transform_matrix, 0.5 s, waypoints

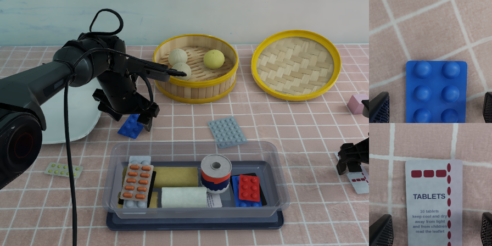R 373 -318 19, 25 2 -97, 9 -100 0, 66. L 510 144 20, 23 -10 -97, -39 -92 0, 70. Camera 19 40 526, 69 -2 -73, -2 -100 0
right matrix: 0.965 0.089 0.248 0.373 0.086 -0.996 0.022 -0.318 0.249 0.000 -0.969 0.019; gripper: 0.066
left matrix: 0.890 -0.394 0.229 0.510 -0.382 -0.919 -0.097 0.144 0.249 -0.001 -0.969 0.020; gripper: 0.070

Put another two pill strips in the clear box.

right matrix: 0.962 0.088 0.258 0.378 0.086 -0.996 0.018 -0.317 0.258 0.004 -0.966 0.006; gripper: 0.010
left matrix: 0.888 -0.393 0.237 0.513 -0.381 -0.920 -0.098 0.142 0.256 -0.003 -0.967 0.006; gripper: 0.013
